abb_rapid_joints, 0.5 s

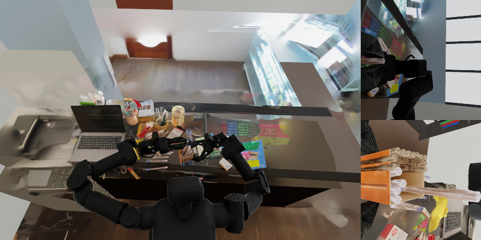R joints -37 -43 23 -117 -24 42 81, 386 -56 85, -18 83 -52, 98 20 -2, 72. L joints 82 112 85 -129 88 6 -16, 403 -32 233, 21 -97 -14, -98 -22 1, 10. Camera -115 34 1206, 57 -3 -82, -3 -100 2
T_ROB_R: MoveAbsJ [-36.6,-42.9,23.4,-117.1,-24.0,41.7,81.4], vmax, fine, tool0;
T_ROB_R: g_MoveTo 72.2;
T_ROB_L: MoveAbsJ [82.0,111.7,85.5,-129.4,88.2,6.2,-16.4], vmax, fine, tool0;
T_ROB_L: g_MoveTo 10.4;

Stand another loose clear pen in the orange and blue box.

T_ROB_R: g_MoveTo 64.4;
T_ROB_L: MoveAbsJ [85.9,112.1,82.9,-129.0,83.4,2.4,-16.0], vmax, fine, tool0;
T_ROB_L: g_MoveTo 4.0;
